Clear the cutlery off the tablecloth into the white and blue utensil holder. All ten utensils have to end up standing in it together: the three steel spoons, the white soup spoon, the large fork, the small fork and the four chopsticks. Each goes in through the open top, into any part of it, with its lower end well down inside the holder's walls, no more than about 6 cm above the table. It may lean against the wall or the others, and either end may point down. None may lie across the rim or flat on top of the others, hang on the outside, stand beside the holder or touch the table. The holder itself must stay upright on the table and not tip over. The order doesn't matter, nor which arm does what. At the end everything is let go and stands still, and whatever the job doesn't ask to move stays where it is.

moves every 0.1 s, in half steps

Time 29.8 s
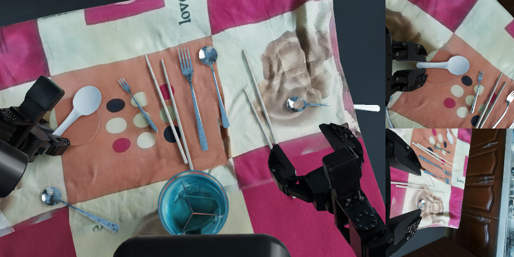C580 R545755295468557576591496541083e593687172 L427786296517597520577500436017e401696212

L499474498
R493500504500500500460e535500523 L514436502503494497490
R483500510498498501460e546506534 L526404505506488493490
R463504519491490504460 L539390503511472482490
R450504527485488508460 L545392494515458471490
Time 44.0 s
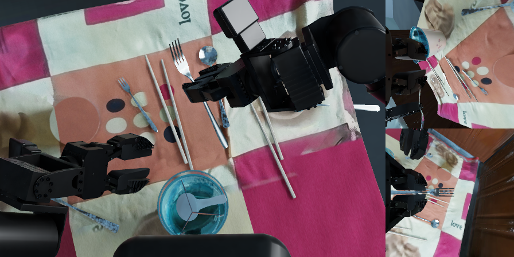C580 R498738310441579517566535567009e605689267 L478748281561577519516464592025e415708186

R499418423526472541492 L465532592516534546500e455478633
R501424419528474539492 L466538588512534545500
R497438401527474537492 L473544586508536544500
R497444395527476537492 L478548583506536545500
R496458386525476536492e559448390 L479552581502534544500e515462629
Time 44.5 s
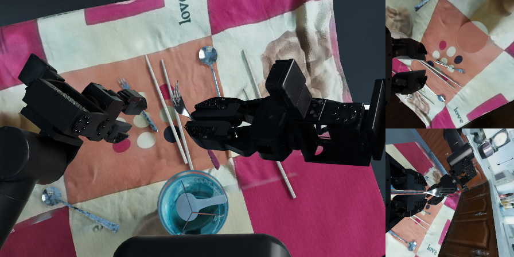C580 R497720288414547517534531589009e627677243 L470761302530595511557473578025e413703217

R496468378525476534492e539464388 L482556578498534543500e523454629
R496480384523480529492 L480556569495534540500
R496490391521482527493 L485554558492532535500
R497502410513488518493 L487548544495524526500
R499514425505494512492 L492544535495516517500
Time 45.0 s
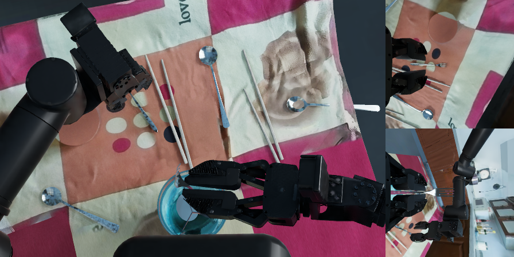C580 R496715263403523509513517598009e632672223 L466775316504600502579496561025e422695242

R499512452503498505493 L492534521497508510500e523472542
R500514471 L497522512e507478525
R499506489 L493510504
R499502498 L494504500
hold
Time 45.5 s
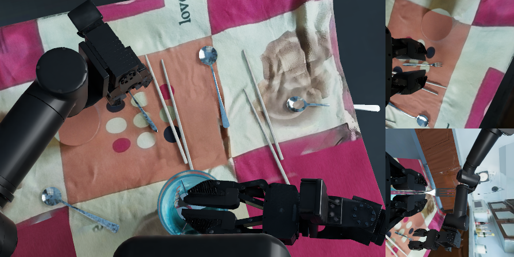C580 R495717257403522508512517598009e631673219 L466779318501600501581499559025e425691247

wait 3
R501520502 L501508498
R502538501 L501516496
R502572501 L501526496
R500596500 L502532494
R502610501 L500528494
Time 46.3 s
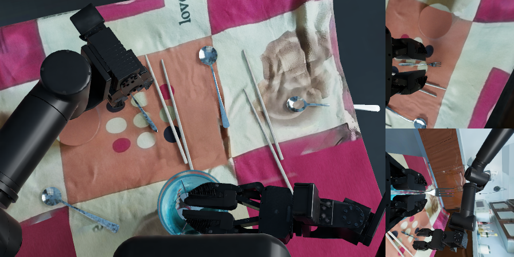C580 R495733257403522508512516598009e626681215 L466784318501600502581498559025e427692247

R502608501 L499524496
R501590502 L501518498e505492510
R501574502 L501512496e502490509
R499546502 L496504501499500502475
R500530500 L496502501499500502475
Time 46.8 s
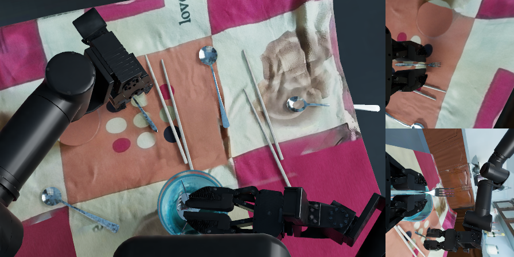C580 R495751257403522509512517598009e619691211 L466787318501600501581499559011e428691248

R500512500 L498500499499500502483
R500504500
hold
hold
R500498500499498502521 L501488498
R502498501499498502521 L501474498
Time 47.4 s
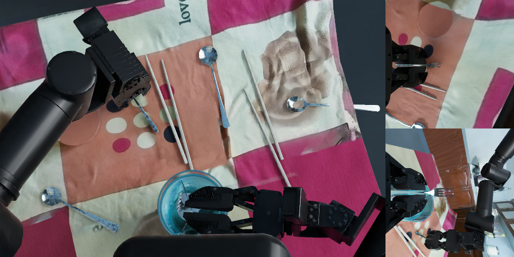C580 R495752257403522508512517598016e619691212 L466785317500600501581500558005e426691248

R513494500500500500517 L498442499502502499496
R523488498500500500507 L496414501507504498496
R551470502499502498500 L496390499519516493496
R574456505495502496500 L496382491528526491496
R583448528485508487500 L493386481536532492496
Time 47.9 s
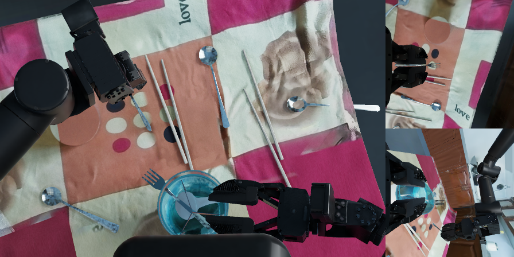C580 R507745259404525509515521597027e627680216 L466762315505599515588488545005e411687240

R582448553477512479500 L497392476540536491496
R560458572474512474524 L502396465540538493496e417462434
R543474583471514471524e523416565 L505396462539538495496e428460433
R522488596474516467518e507456562 L513398454539538495496
R511496605477516466508 L518402447539536495496
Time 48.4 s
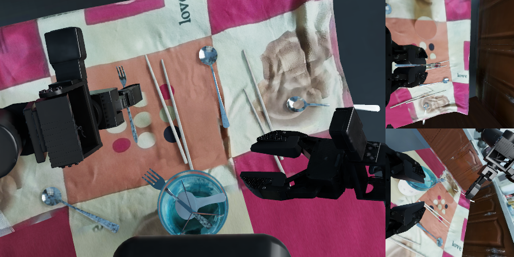C580 R521740280416552513538539584049e634656236 L469735306522587544596472506005e392678223

R496506607478516467500 L530414432537536494496
R491516610481516465500 L537424423537536496496
R490532605484516462500 L548444412536536498496
R486540604484518460500 L558458408536534498496
R478546596484520462500 L566484402534534497496e489498422
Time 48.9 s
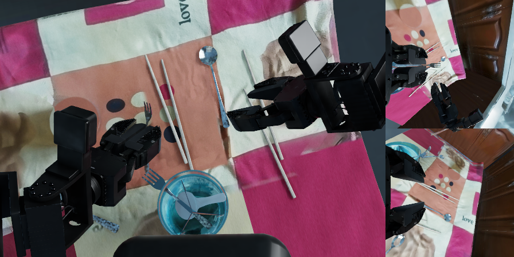C580 R518747306440579514564538567051e615638277 L482719286543567561590475465005e383671204

R474550597488522463500 L568502401532534499496e496508426
R471556594488526463500 L570522404527532500496
R469560591488526461500 L572534410525532499496
R467566586490528462500 L566550417521528500496
R465568584494530463500 L557556425518524501496
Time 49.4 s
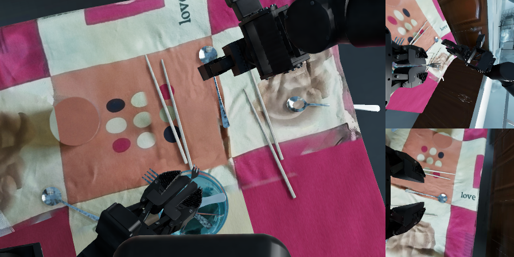C580 R511762328475596514588517543051e581637298 L499725266560550563576489436005e384676190

R470572568495528467500 L545558444510518501496
R472572561496528472500 L535558458504510499496
R483566545497520480500 L519542478
R485560531500512487500 L509530484
R495544517500508494500e477560493 L504512495
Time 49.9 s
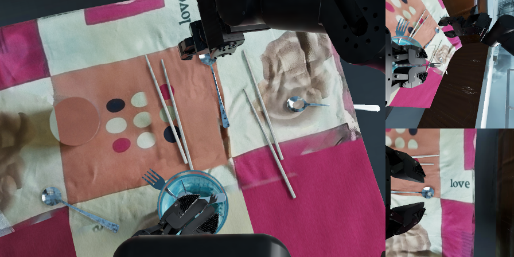C580 R506778340496599514596500527051e556651301 L505735258564547561572492431005e388681186

R496530505e500546494 L501506498
R498514501
R495506496
hold
hold
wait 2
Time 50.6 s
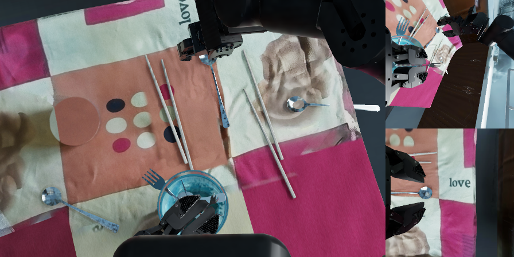C580 R505780340496599514597500526051e556656300 L505735258564547560572491431005e388682186

hold
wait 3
R502506501500502500500 L500512500
R504514501 L500526500
R504524501498504499500 L502552499
R504530501 L502570499
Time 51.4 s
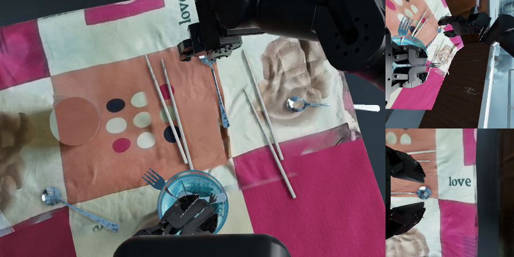C580 R505784341497599514597500524051e555659300 L505742259564547561572492431005e389684186

R504528499500504500500e502532492 L501580496
R505522497e508528494 L501578496
R499514496 L503564497
R498508499 L503550497
R500504500500500500464 L502530499
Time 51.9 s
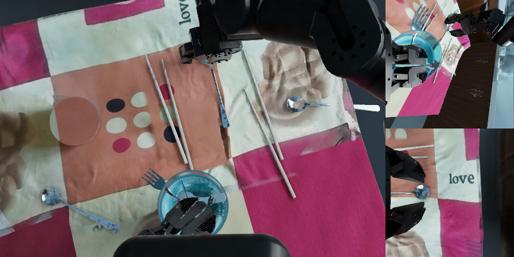C580 R506788341497599514597500522048e555663298 L505758259564547561572492431005e393690186

R501502498498500499464 L502520499
R501502498498500499472 L504508499e507506492
R499502498500500500478 L503502497e505504491
R499502498500500500478
R501502496500500500478
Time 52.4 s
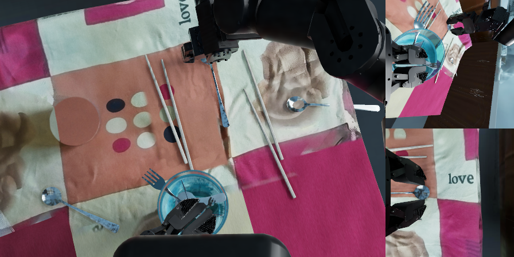C580 R506788341497599514597499522038e555664298 L505760258564547561572492431005e395691185

R501502496e509506498
R501502496
R499502496
R501502496
R501502496
R501488496 L500500500500502500514
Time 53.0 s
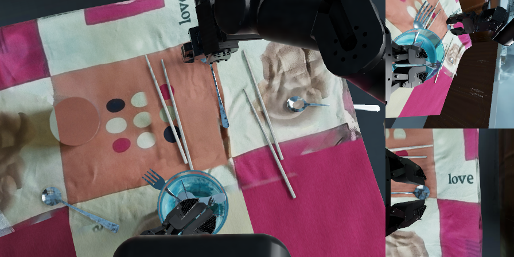C580 R506788341498599515597499522038e556663298 L505760258564547560571491431005e394691185

R501474496 L500500500500502500513
R499438498499496502490 L491492495500500500510
R494412498501494504490 L484484489
R488386497504486514490 L465466477496496501500
R484376489507476519490 L445454467492492500500
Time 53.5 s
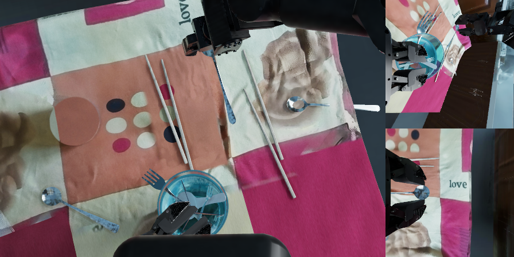C580 R506769340492598516595503529038e568651300 L500755255564548560572490432016e391685183

R485374481511468526490 L424464476476478497500
R481378472512464531490e608440479 L412478487460466495500
R484382462511466532490e611454468 L416490501456462495535
R477382456513468535490 L421500508456460495535
R480388446515470535490 L425506514456460495527
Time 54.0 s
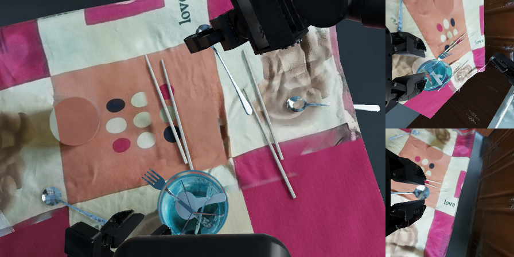C580 R503739334460589521579522557038e594638293 L480752253547568556588466466044e383668180

R480392438515472535490 L424510518456460495511
R482398426515476535490 L425512522457460496500
R480402419517478536490 L425516522457460496500
R482416405517478536490 L424522524456460495500
R481424399518480539490 L424524526456460495500
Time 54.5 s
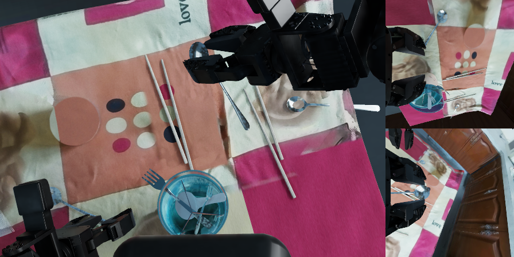C580 R499715316429567523556533576038e617639276 L461757255534587537589458517050e381663183

R484440389518484539490 L427524531457458496500
R486454382517484536490 L430526527457458496500
R487468373517486534490 L430530527456458495500
R488478376519490535490 L430534527456456495500e512544524
R491494374517490534490 L432536526456456495500e516552525
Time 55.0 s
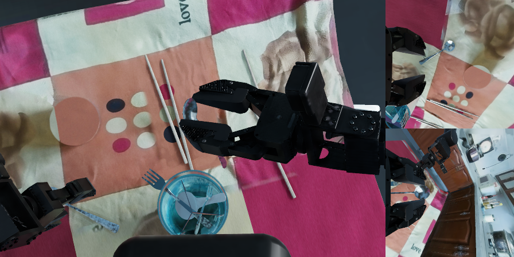C580 R495704289410535525535528589038e630649257 L443765260528596510572473564050e382670189

R493504379518492532490 L438540521454456493500
R497516389514496529490 L443542519456458494500
R500528398512498524490 L448540520462460495500
R503540418508498515490 L460542517472470496500
R505542433502498507490 L467544513480480496500
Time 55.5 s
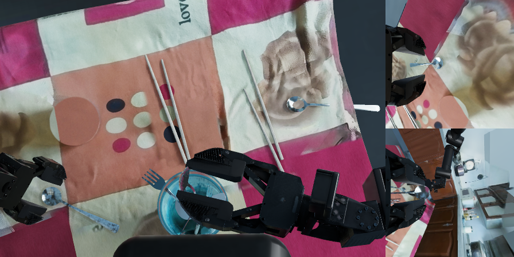C580 R494707265404510526527519594038e625657264 L430776264533594487546496589050e387680197

R503534459 L482534505488490499500
R501524475 L493524504496496499500
R501510490 L499510502
R501504496 L498504499
Re494500507
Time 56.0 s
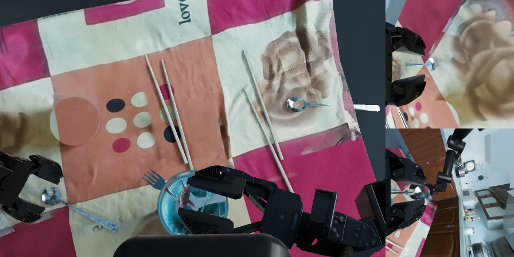C580 R495711261404510525527520594038e622661267 L428780264534593485543498590050e388683200

hold
hold
hold
hold
R500516500 L500508500
R500534500 L498516499
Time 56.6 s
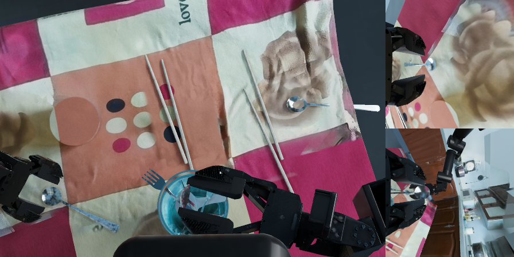C580 R494713261404509525527520594038e620663269 L428781264534593485543498590050e389683200

R500572500 L498524499
R500598500 L498528499
R502612499 L500524500
R502610499 L500520500
R502590501 L500514500
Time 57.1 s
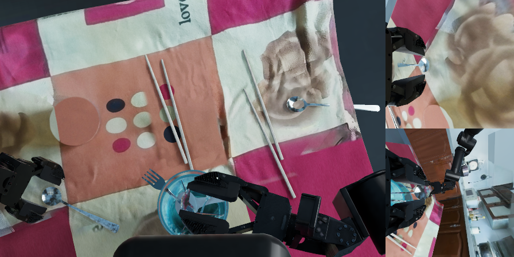C580 R494736261404509525526520594038e608678274 L427787264534593485543498590050e390686201

R502574501 L500508500
R502548501 L502504501500498500464e507512496
R503534503 L502502501500498500464e508512494
R501514502 L502502499498500499472
R499506502 L502502499500500500479
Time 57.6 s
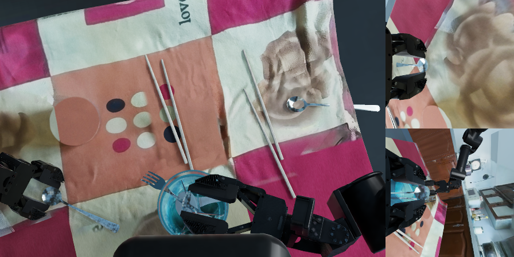C580 R495745261404510525526520594038e604684274 L427787265534593485543499590037e391688201

L502502499500500500479
L501502496500500500479
L501502496
L501502496
L501502496
L499502496
L499502496
R501500498502500501514 L499490498
R502500499502500501511 L499476498
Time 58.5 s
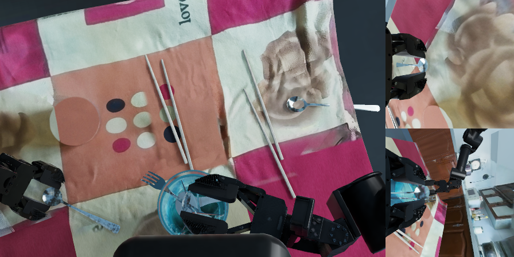C580 R495745261404509525527519594042e605684273 L427786264534593485543499590037e391686200

R512494503500500500509 L504442501504504501490
R521488506 L509414505508508500490
R550476514499500496500 L524398509523522498490
R574468517500498492500 L535396510534536497490
R590484528499496475500 L544404505542544498490
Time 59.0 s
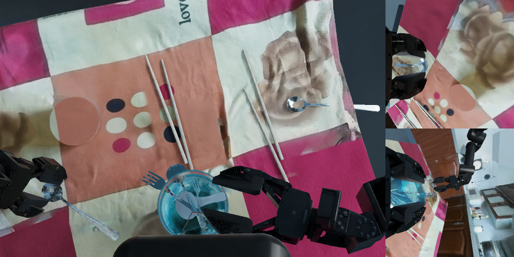C580 R507741264404516523526518595047e614674269 L434764266534594497559482579037e384676194

R591500531497494460500 L546414505547546497490e481452463
R577510537498494456500 L552420499546548499490e485456466
R561516543498494458500 L558422500546546499490
R550520552499492460500 L565426498546546499490
R543520560501494461500 L565430498548546499490
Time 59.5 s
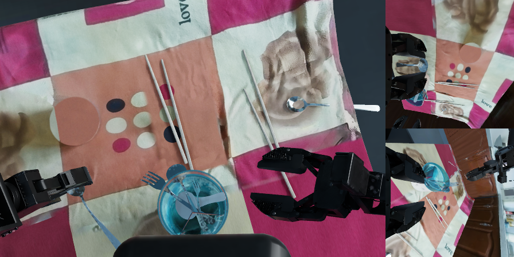C580 R526749272417554514524512596047e634652245 L449744267540589522583455533037e380663187

R542524570502492457500 L568434495548546499490
R542530570501490452500 L571438493548546499490
R541534574501488452500 L576442489546546499490
R539536574501486452500 L576444489548544501490
R540542576502486451500 L580446490548544501490
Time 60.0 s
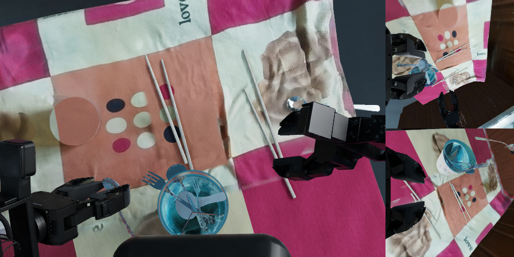C580 R538759288446584506518505598047e629650257 L469729265554575539584452476037e379655184

R542544579500486450500 L583448487548544499490
R541544581500488450500 L585452487548544499490
R540546584502488451500 L587458481548544501490
R535548575501488454500 L587462481544542500490
R532548568500488456500 L583466480540538499490
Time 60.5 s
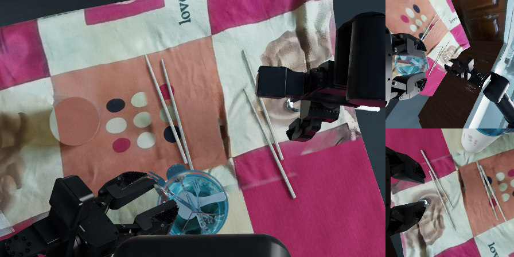C580 R547771306487599500507501600047e607645286 L490718262570557543565474429037e380661185

R528546554501492469500 L571474485529528500490
R521544543502496480500 L563480485517518499490
R520536525500498487500 L546486492509508498490
R511526514500498494500 L531492494504504499490e517544507
R507514506 L515496498e510526501
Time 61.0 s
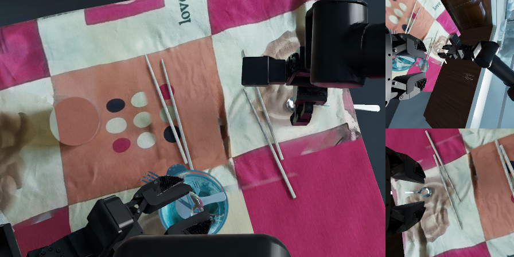C580 R550780314500600500503500600047e593649294 L501715259575552541556483419037e384674188

R504506501 L506496500
hold
hold
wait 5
R504508499 L499516502
R508514500 L499534504
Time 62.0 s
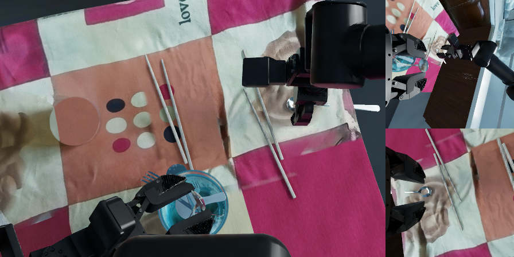C580 R551781314500600500503500600047e593650294 L502716260575551542556484419037e385676187

R509522498 L499572502
R509528498 L500596500
R507526498 L500610494
R504522499 L502608492
R500514500 L502590492
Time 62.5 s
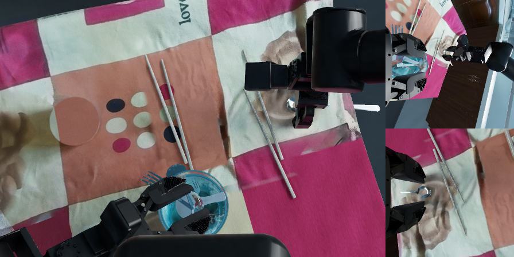C580 R553787314500600500503500600047e592653295 L502739261575551542556484419037e389683183

R500508500 L502572494
R499502502500498500464 L501546496
R498502501500498500464 L499532496
R500500500500500500471 L501514498
R500500500500500500479 L501506498
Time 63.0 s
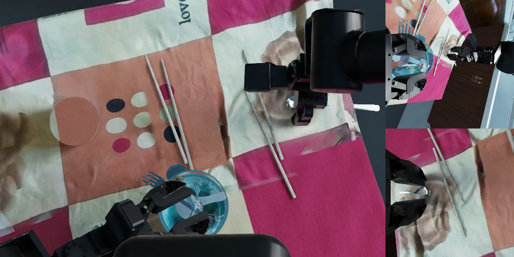C580 R553788314500600500502500600033e591653295 L502747261575552541556483419037e392687182

R500500500500500500479
R500500500500500500479
hold
R500486500 L501502498500500500514
R501472498 L499500498500500500512
R495436494499502504490 L492492493500500500510
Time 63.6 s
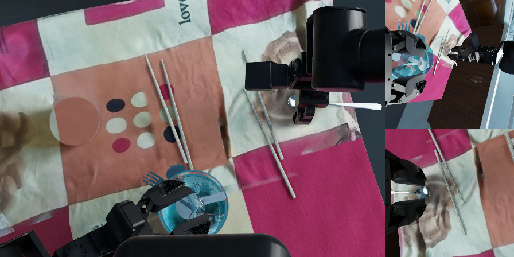C580 R553784314500600500503500600033e594651293 L502747260575551541556483419045e391685182

R493410490498502508490 L484484491
R479388479494504519490 L463458491498496501500
R469380464491508531490 L448434493498494501500
R460384453491512539490 L442428529493484504500
R451392446492512543490 L441432560486472506500
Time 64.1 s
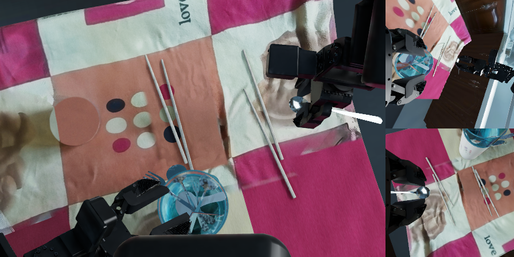C580 R547757305477597494509509599033e614640279 L491735262570555545564478426047e385675183

R446400443495512546490 L450454592485466508466
R443404440497514545490 L457480606483462510466
R438410434497514545490 L468502616481460509473
R435412431499514548490 L472514617482460511490e562602587
R432416432503514549490 L480530611480460511500e572594590
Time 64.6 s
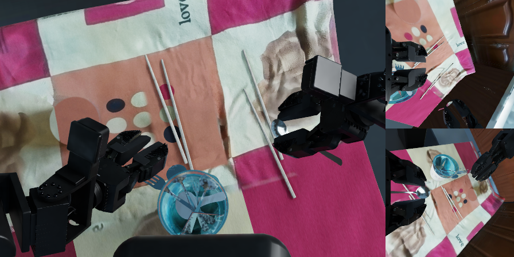C580 R533734289439579497518517597033e633651247 L481735288545571554588476459015e393689199

R430420432505514547490 L485540608481460509500
R426428431507514548490 L488554600480462511500
R427432429507514548490 L489560595478462510500
R426438426506512550490 L491566589478460510500
R423442428508512550490 L491572587480460513500
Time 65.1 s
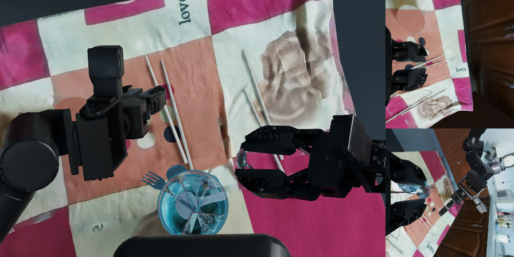C580 R514717274412546513522516596033e634663215 L476750313516584551598482498015e413702220

R424452430508510546490 L494578579479460515500
R427458435506508543490 L492580579481460515500
R438470449501506532490 L495580567483464514500
R447478462500504521490 L494578557483468514500
R461480476501500511490 L495568540489478509500
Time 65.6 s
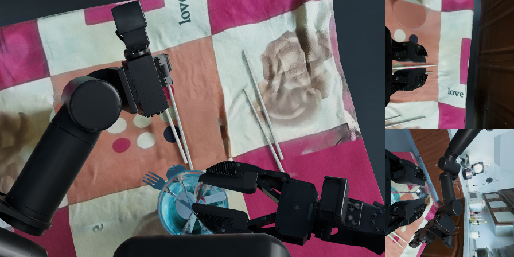C580 R499708261404519520523517596033e630668205 L475771330491592539595496531015e433704237

R473486486 L495558530494486507500
R485490494 L494542515496492505500
R495494496 L498526508
R498496499 L499512504e493490510
L498504501e489490509
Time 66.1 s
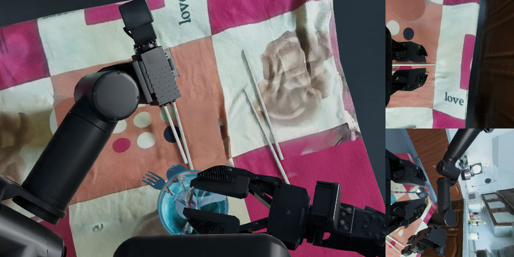C580 R496707260404518519523518596033e630670206 L475778333487592536593499536015e439702241

L493500502
L493502502
L494502500
L494502500
L496500501
L496500501
L496500501
L496500501
L496500501
L496502499
L496502499
